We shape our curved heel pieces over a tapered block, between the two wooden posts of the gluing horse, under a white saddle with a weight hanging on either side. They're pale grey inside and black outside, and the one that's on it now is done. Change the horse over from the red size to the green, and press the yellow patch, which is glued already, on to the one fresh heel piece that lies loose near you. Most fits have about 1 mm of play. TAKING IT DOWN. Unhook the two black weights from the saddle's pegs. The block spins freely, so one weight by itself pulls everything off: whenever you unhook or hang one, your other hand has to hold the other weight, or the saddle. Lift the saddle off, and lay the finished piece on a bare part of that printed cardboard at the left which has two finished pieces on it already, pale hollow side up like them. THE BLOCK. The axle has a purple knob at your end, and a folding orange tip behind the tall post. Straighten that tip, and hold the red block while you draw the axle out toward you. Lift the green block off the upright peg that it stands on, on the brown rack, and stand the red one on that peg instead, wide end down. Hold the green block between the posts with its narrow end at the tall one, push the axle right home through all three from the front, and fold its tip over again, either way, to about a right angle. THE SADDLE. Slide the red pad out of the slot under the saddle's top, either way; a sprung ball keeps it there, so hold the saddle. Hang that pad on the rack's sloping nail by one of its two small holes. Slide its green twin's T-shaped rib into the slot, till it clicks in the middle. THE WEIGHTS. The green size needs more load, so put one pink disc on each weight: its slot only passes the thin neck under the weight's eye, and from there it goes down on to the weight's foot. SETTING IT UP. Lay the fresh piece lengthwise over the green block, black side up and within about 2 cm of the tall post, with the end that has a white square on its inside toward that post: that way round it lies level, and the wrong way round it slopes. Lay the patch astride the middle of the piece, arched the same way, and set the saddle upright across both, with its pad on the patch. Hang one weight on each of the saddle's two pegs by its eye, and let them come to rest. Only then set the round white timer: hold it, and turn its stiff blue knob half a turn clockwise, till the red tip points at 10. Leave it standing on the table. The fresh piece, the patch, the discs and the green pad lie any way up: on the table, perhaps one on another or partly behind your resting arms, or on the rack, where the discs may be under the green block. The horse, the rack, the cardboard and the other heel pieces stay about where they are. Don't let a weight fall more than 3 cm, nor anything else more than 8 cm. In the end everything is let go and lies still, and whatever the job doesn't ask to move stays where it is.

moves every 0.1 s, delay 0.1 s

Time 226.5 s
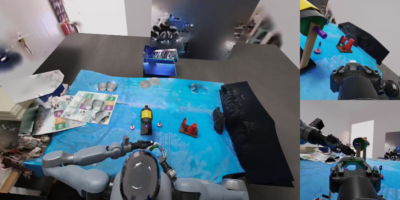C552 R519775343448500586586499552068e632728263 L519767349589536529545450426020e368720298

hold
R500499500500500501514
R500499500500500501509
R500500500500500500507
hold
hold
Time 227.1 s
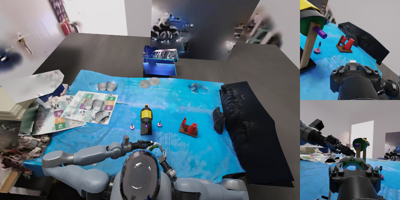C552 R519774343448500586586499552076e632728263 L519767349589536529545450426020e368720298

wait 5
R500500500500500500480
R500500500500500500480
R499500500500500500485
R500500500500500500489
R500500500500500500489
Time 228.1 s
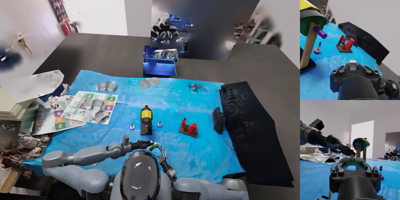C552 R519774343448500585585499552068e632728263 L519767349589536529545450426020e368720298

R500500500500500500489
hold
R500500499
R501500499
R501499499
R501500499
hold
hold
hold
R500500499
R500499499
R501499499
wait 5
R500500499500500500514
R500500500500500500509
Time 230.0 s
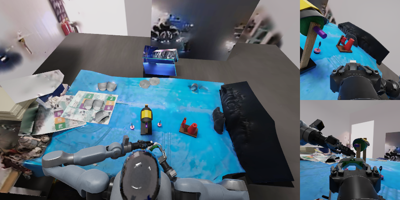C552 R519774342448500585585499552069e633727263 L519767349589536529545450426020e368720298

R500500500500500500507
hold
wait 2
R502496495 L498488508503503501490
R505493491501500501500 L497476517505506502490
R507492488 L495467526507506502490
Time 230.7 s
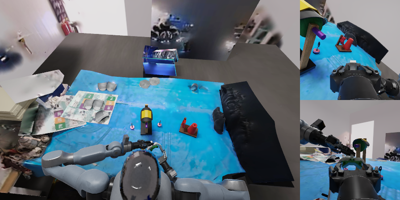C552 R520772341448499585585499552076e633725262 L519763351589537526542453422020e368719299

R504496492 L496479517505503501490
R504494492 L496480516505503501490
R505492490501499501500 L496476516505506501490
R507492488 L495467525507506501490
R504496493 L497480517504503501490
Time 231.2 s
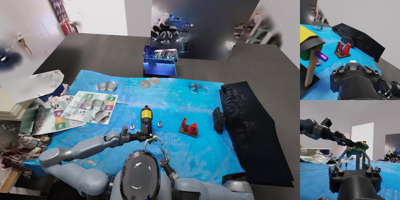C552 R523769336447498585585499553076e635721260 L517751360591537521535462415020e368715302

R501498497 L497480516504503501490e503501506
L496476517505506501490
L495467525507506501490
L496480517505503501490
L497479516505503501490
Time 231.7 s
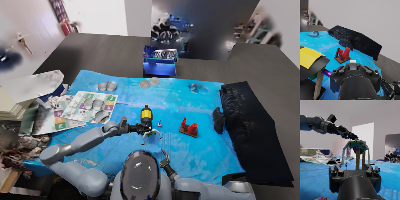C552 R523769335447498585585499553076e635720259 L515740369591536518530470409020e370713306

L496476517505506502490
L495467525507506501490
L496479519505503500490
L496481517504503501490e504486511
L496475518505505502490e506482515
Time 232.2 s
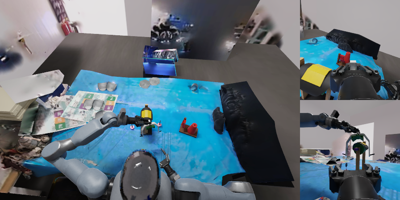C552 R523769335447498585585500553076e635720259 L514730375592538511521477405020e373710312

L494467525507505502490
L496481517504503501490
Re499502495 L496482516504503501490
Re499503495 L495476518505505501490e508482515
L494468525506506501490e511477518
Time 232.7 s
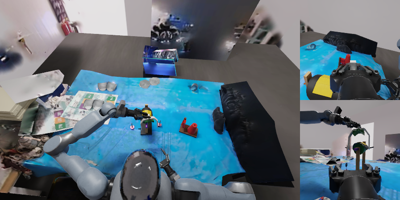C552 R523769335448498585585500552076e635720258 L512717383592539506512486402020e376704318

L495480518504503501490
L496482520504503501490
L495479521505505502490
L494472528507505501490e515477517
L494493526505503501490e512485513
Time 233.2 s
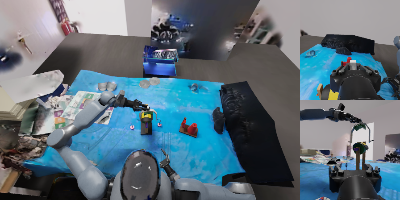C552 R523769335447498585585500553076e635720258 L510706393592540501503496400020e382697326

L495514523503501501490
L497522517500501501490
L498512510
L499509506
L499511505
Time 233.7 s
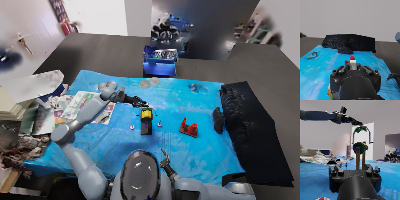C552 R523769335447498585585500553076e635720258 L509711400591541501501499400020e385695329

L500513504
L500511504
L500508503
L500507502e501496501
L500507502e501496500
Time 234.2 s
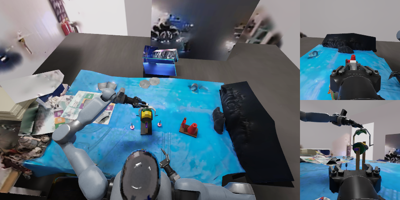C552 R523769335447498585585500553076e635720258 L509716401591541500501498400020e386696330

L500505503
L500504503
L500505503
L500504502
L500502501
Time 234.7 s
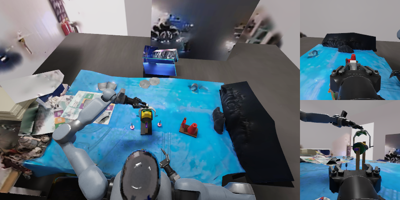C552 R523769335447498585585500553076e635720258 L509719402591541500501498400020e386696330

hold
hold
L499508501
L499516501
L498522501500500500490
L497522501
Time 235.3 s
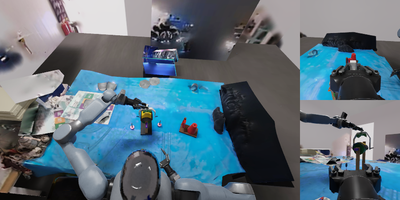C552 R523769335447498585585500553076e635720258 L509723403591541500501499400020e386698330

L497520501
L497517502500500499490
L498513501e499511499
L498511501
L499507500
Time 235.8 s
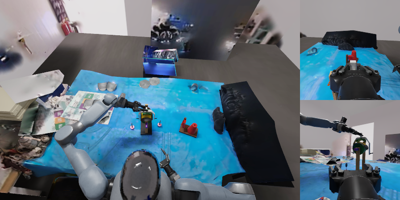C552 R523769335447498585585500553076e635720258 L508732403591541500501499400020e386701330

L499505500
L499503500
L499503500
L499504500
L499506501
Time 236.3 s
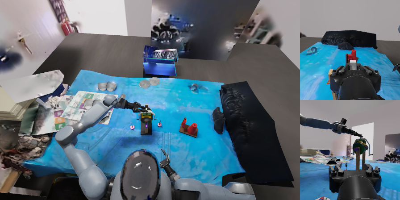C552 R523769335447498585585500553076e635720258 L508733403592540500500499400020e386703330

L499506501
L499504501500500500522
L500502500500500500522
L500502500500500500519
L500501500500500500506
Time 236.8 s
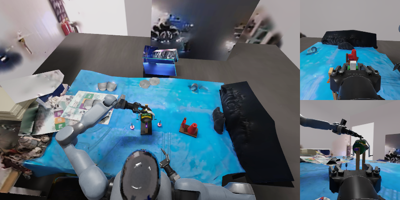C552 R523769335447498585585500553076e635720258 L508735403592540500500500400040e386703330

hold
hold
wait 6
R503504514498497498468 L494498500
R507508528496494495468 L487495500
R508503528498496495476 L486494500
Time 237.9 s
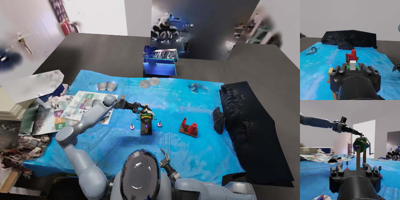C552 R524771340444503583583500556052e636717258 L506735403592540500500499400041e385703329

R508504528498495495492 L482491501
R507508531496493494500 L477488500
R510504530498495494500 L478488502
R509504528498495495500 L474496502501497500500
R509508531496494495500 L468503501502496500500
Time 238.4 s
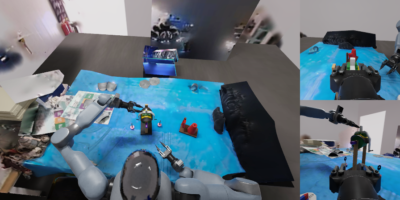C552 R527775353436514576576498565045e637711260 L496731403592540501502499400041e381703324

R510505530497496495500 L470505500502496499500e485509481
R509504527498496495500 L479515499503496499500e487514481
R508507527497495495500e499506502 L482525498503495499500
R510506532497495494500e498509504 L480531499503494499500
R509508530496495495500 L483531498502496499500
